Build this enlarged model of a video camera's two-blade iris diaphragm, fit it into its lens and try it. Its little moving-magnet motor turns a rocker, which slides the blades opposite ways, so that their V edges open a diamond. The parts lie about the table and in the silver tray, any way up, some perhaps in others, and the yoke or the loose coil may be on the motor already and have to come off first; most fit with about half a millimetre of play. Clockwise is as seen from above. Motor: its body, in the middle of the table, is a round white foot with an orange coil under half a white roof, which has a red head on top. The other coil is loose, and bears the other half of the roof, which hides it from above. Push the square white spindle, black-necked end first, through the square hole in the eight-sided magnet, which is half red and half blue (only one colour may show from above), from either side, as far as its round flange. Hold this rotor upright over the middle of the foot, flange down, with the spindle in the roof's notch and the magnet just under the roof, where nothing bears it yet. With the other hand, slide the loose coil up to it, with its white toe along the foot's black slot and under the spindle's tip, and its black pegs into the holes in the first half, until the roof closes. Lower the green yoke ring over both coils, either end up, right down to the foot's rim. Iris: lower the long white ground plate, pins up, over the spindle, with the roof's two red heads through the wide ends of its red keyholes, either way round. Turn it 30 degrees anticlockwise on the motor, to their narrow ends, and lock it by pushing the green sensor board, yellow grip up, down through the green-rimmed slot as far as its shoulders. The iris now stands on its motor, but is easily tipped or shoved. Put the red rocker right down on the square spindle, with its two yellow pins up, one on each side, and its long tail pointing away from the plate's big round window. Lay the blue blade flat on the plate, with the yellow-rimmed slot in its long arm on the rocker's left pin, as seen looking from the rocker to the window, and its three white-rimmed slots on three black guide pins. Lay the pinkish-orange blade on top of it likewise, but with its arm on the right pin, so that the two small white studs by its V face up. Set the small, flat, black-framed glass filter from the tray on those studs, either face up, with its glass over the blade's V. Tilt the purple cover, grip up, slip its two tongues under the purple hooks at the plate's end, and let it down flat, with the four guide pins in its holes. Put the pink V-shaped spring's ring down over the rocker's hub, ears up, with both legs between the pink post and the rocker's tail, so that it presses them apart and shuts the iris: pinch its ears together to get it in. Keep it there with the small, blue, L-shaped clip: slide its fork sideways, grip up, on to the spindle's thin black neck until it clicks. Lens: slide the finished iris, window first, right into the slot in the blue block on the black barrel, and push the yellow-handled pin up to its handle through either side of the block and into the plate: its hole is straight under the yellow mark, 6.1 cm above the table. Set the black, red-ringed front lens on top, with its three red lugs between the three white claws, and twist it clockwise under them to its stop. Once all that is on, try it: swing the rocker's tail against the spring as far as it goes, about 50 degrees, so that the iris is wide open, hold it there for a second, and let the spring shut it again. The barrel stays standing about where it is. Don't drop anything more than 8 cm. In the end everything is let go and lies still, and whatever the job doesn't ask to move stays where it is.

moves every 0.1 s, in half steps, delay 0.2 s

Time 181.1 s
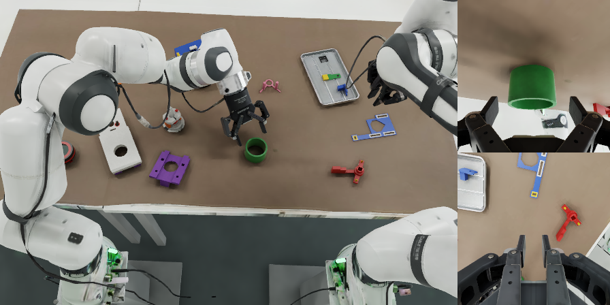C564 R603701387500600501539501408024e621622268 L525750378537569438586499550088e427642347

L500518480
L500516480
L500514483
L501514482
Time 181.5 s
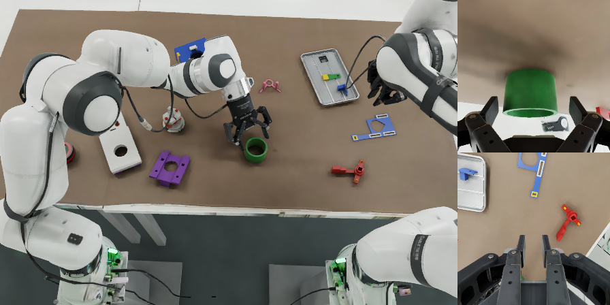C564 R603701387500600501539501408024e621622268 L527753376537569438586499550088e428643347

L501516482
L501518479
L501518479
L500514483
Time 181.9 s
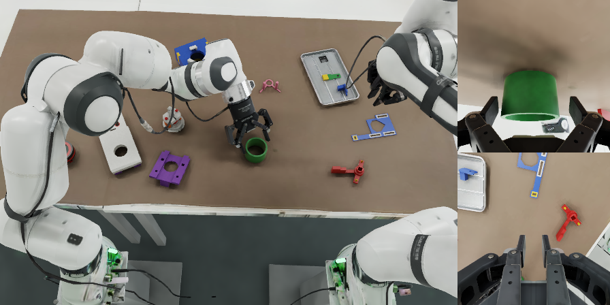C564 R603701387500600501539501408024e621622268 L528754374537569438586499550088e428643347

L497510489
L494506491
L493504493
L493504493
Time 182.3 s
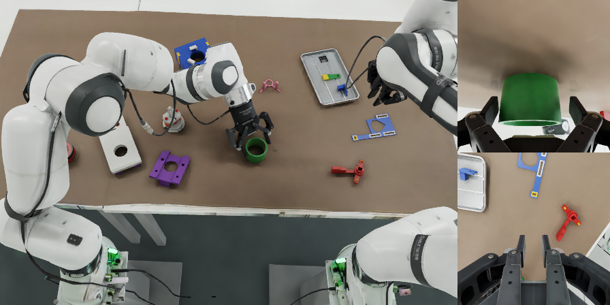C564 R603701387500600501539501408024e621622268 L529756373537569438586499550088e429644348

L493504493
L493502493
L494500494
L496496496
L497494497
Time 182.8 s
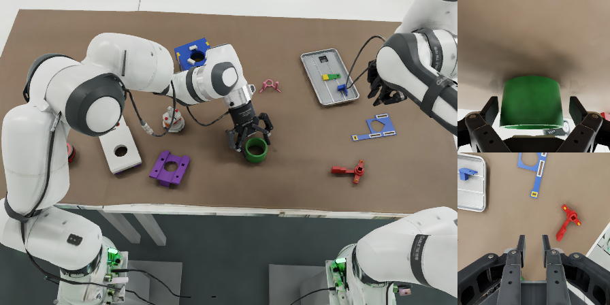C564 R603701387500600501539501408024e621622268 L528757372537569438586499551088e429644348

L497492497
L499494499
L499496499
hold
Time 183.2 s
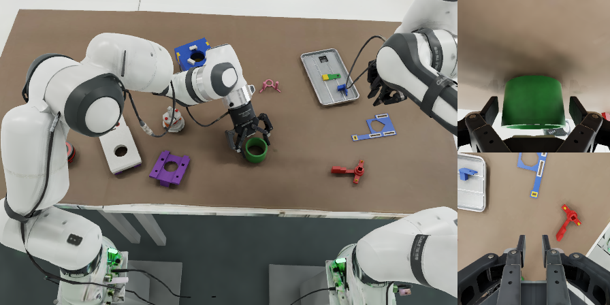C564 R603701387500600501539501408024e621622268 L528757372537570438586499551088e429643347

hold
hold
hold
hold
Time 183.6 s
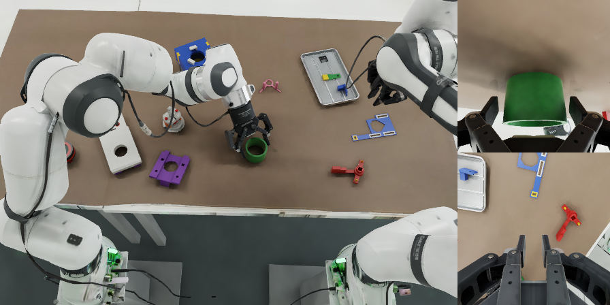C564 R603701387500600501539501408024e621622268 L528756371537570439586499550088e429642346

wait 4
L500502503499500501460
L500502503499500501460
L501502501499500501460
L500502503499500501460
L500502503499500501460
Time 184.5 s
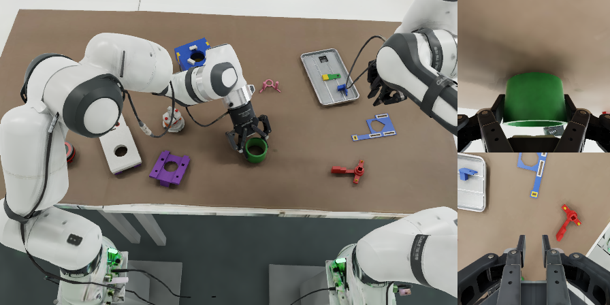C564 R603701387500600501539501408024e621622268 L528756371537570439586499550071e429642346

L500502503499500501460
L500502503499500501460
hold
hold
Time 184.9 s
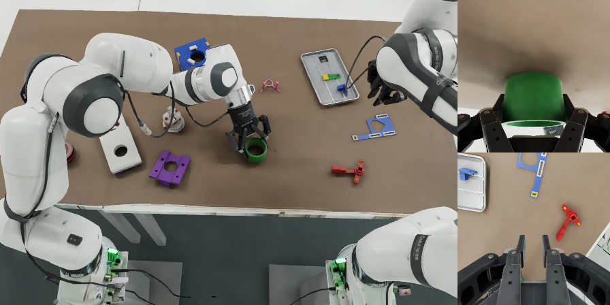C564 R603701387500600501539501408024e621622268 L528756371537570439586499550069e429642346

hold
hold
hold
hold
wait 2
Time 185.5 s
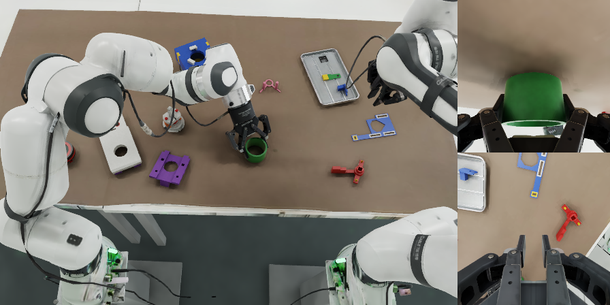C564 R603701387500600501539501408024e621622268 L528756372537570438586500551069e429643347

hold
L499484499
L499466499
L487438504
L475410508501496499490
L439390521503492500490
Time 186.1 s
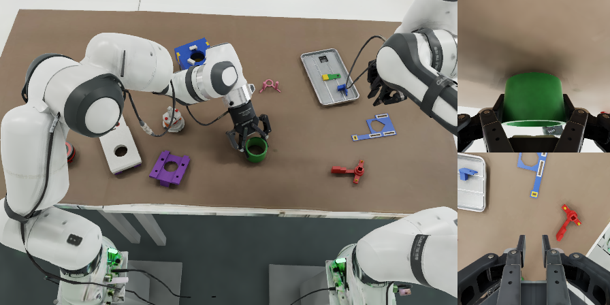C564 R603701387500600501539501408024e621622268 L528755372537569438586500551069e428642346

L407378528503488500490
L391390529503486500490
L387410522501486499490
L394430512501488499490
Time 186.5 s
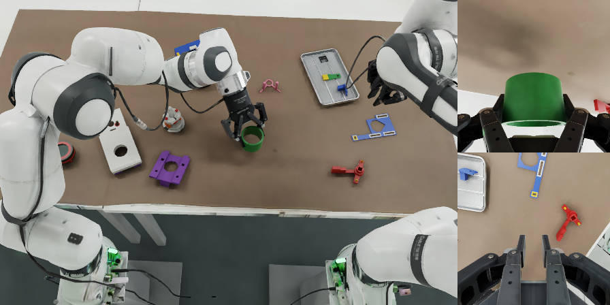C564 R603701387500600501539501408024e621622268 L522744377538570439585500553069e425638343

L425452498500492497490
L429458497501492496490
L428460501501492493490
L415456508501492493490
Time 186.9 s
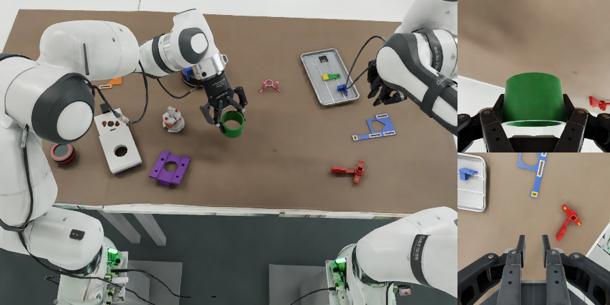C564 R603701387500600501539501408024e621622268 L508735383540571442581503558069e419632336

L428460504503494492490
L424458505503494492490
L422458504504494493490
L414458507503492494490
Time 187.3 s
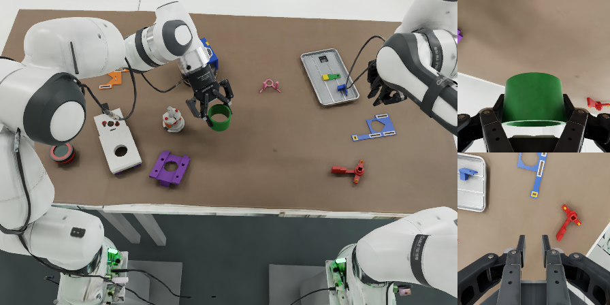C564 R603701387500600501539501408024e621622268 L498732387542571443579503562069e415629334

L431464501504494493490
L426466503504494493490
L422468504504494493490
L412468508503494494490
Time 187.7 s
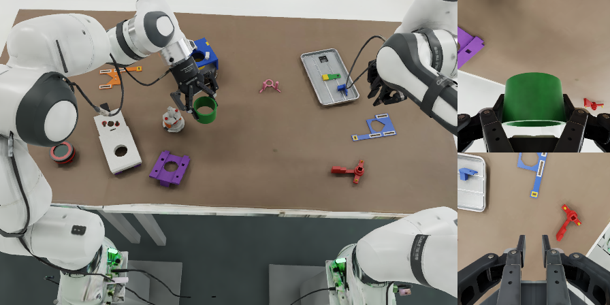C564 R603701387500600501539501408024e621622268 L487729392544571445576503565069e412627331

L428472501503496494490
L425476504503496494490
L421480505504496496490
L421484505504496496490
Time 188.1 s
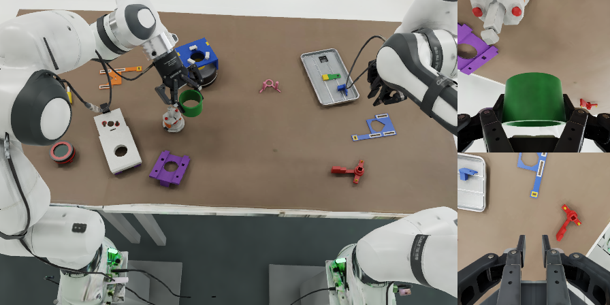C564 R603701387500600501539501408024e621622268 L477726396547571447573503569069e409626330

L418496505506498497490
L421508503506498497490
L442524496
L462536487
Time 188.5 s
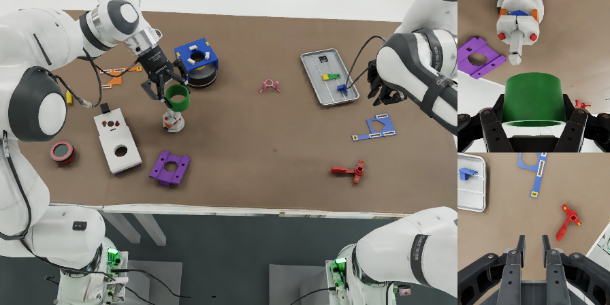C564 R603701387500600501539501408024e621622268 L467726400551570449569502572069e407626330

L479544484
L489546486506504500490
L492538489506504500490
L493532490506504500490
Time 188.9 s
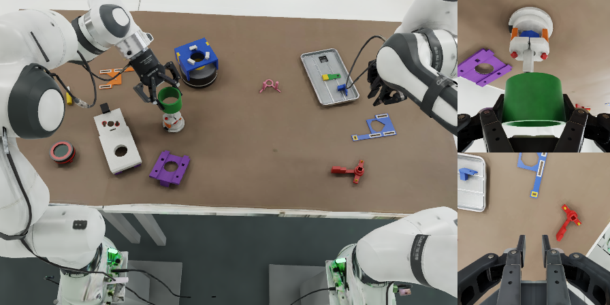C564 R603701387500600501539501408024e621622268 L462731400552569450568502573069e406627331

L493526490507504499490
L494522491507506499490
L494520489507506499490
L496518490507506499490
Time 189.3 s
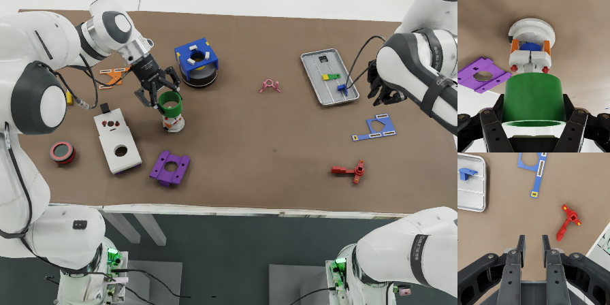C564 R603701387500600501539501408024e621622268 L461736400552569450568503574069e406628333

L496520490507506499490
L496518490507506499490
L496514490507506499490
L496508490508506500490
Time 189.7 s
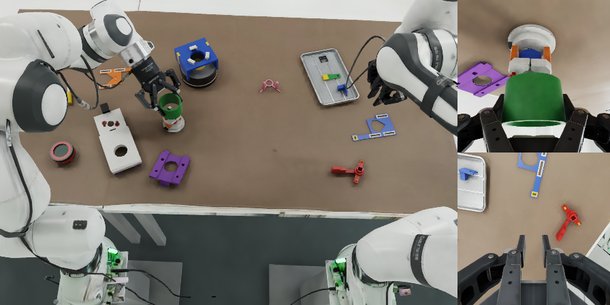C564 R603701387500600501539501408024e621622268 L461739401552569450568503573069e406629335

L496504490508506500490
L497502489508506500490
L496500487508506500490
L496500487507506499490
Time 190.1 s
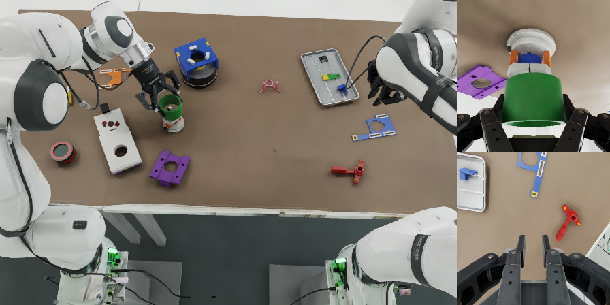C564 R603701387500600501539501408024e621622268 L461740401552569450568502573069e406629335

L496498487506504500490
L494496489
L494492491
L494492494
